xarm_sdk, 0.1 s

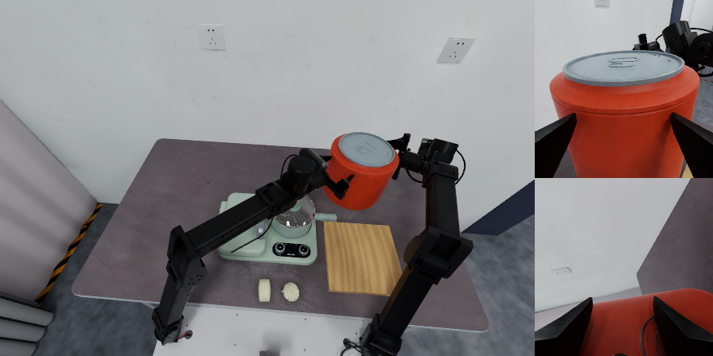R 549 -342 295, 65 72 -24, -26 -9 -96, 58. L 408 -178 347, 61 -78 -13, -79 -61 0, 88. Camera -81 6 877, 63 4 -77, 7 -100 1
right.set_servo_cartesian([549.3, -342.0, 295.0, -104.0, 7.4, -44.0])
right.set_gripper_position(560)
left.set_servo_cartesian([408.3, -178.4, 347.5, 178.8, -82.5, -51.0])
left.set_gripper_position(850)

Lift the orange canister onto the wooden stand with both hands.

right.set_servo_cartesian([509.5, -317.9, 323.5, -99.5, 6.4, -37.3])
right.set_gripper_position(538)
left.set_servo_cartesian([392.7, -179.6, 360.9, 182.7, -85.6, -57.5])
